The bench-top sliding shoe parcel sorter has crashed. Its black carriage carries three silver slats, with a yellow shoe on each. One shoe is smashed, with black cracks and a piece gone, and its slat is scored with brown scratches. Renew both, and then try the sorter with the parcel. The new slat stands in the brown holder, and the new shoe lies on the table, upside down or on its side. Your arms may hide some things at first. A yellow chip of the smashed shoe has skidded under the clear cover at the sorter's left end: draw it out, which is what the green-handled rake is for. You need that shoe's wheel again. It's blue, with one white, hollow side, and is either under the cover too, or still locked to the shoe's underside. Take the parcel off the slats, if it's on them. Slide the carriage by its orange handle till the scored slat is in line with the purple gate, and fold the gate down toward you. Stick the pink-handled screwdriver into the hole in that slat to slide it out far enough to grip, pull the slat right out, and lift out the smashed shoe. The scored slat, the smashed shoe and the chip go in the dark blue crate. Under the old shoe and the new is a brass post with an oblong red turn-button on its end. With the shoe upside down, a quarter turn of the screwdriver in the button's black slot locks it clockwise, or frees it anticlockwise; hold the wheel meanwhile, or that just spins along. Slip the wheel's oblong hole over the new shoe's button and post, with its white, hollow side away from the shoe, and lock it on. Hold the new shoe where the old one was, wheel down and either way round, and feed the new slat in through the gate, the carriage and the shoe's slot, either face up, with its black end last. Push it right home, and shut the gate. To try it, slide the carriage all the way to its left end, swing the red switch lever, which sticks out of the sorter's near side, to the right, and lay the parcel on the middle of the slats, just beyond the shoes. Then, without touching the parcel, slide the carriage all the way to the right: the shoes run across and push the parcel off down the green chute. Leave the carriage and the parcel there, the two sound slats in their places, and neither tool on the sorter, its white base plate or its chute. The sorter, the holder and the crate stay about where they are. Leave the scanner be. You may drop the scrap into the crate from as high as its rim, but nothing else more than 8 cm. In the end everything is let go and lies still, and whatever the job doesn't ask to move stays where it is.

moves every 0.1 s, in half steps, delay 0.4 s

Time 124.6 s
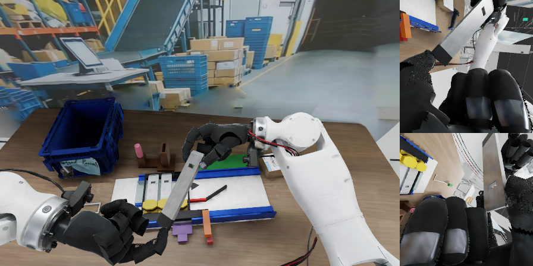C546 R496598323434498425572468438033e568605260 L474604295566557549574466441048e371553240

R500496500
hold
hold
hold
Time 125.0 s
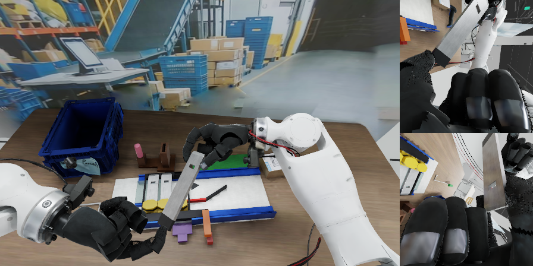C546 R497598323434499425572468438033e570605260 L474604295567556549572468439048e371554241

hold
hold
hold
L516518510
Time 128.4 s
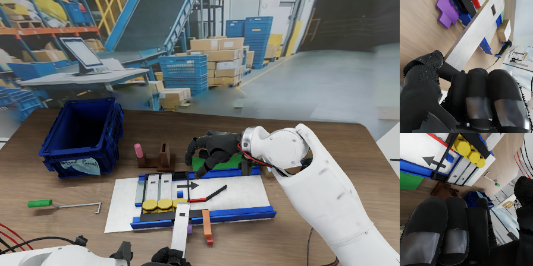C546 R495626334431557456535473410046e575606254 L484652283507587548600493497034e379574244

R468556483516510479500 L499518508
R479538484507506486500 L501506504
R491518492502502493500
R494508492
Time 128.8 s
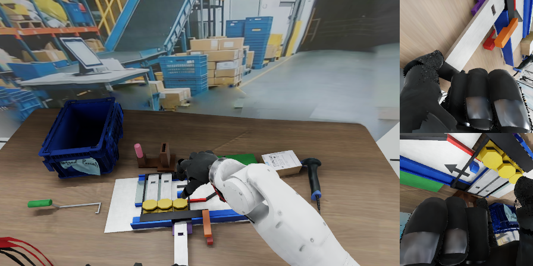C546 R487644333446583484514490401047e572610247 L486663280498591542600499507034e384583244

R497504497
R499504498
hold
hold
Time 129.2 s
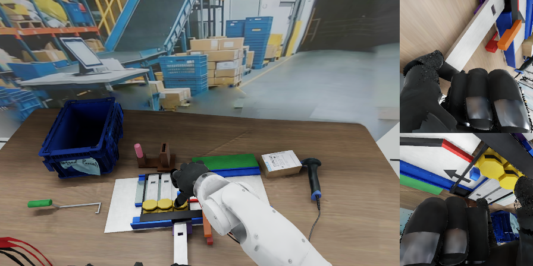C546 R485648331451586488511493401047e569611246 L486664281498591542600499507034e384584244

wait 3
R499522498500500500495 L499500506
R496544498500500500495 L500502513
R497556497 L500502518
R497556497 L498500523
R499538498500500500495 L498498523
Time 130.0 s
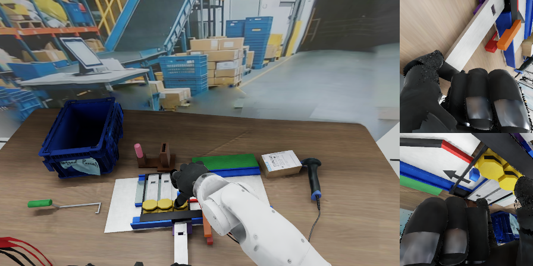C546 R484651331451586488511493401045e568611245 L486664281498591542600499507034e384584244

R499522498500500500495 L498498520
R500508500500500500488 L499500511
R499504498500500500490 L499500506
R499500498500500500488
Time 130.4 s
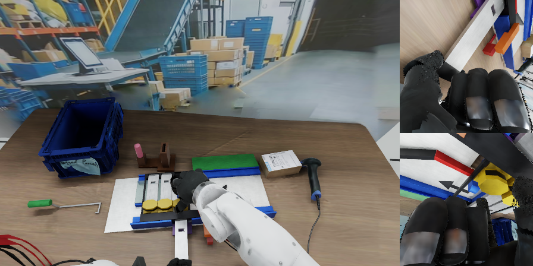C546 R484659331451586488511493401041e567611245 L486664285498591542600499507034e385584245

R503502500500500500490
R503502500500500500492
R503502500500500500492
R503494500500502500493
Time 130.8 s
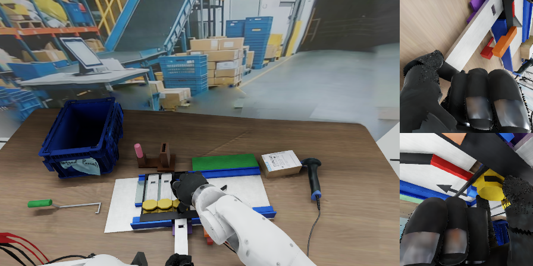C546 R483660331451586488511493401028e566612244 L486664286498591542600499507034e385584246

R504488499
R502490499
R500494500
hold
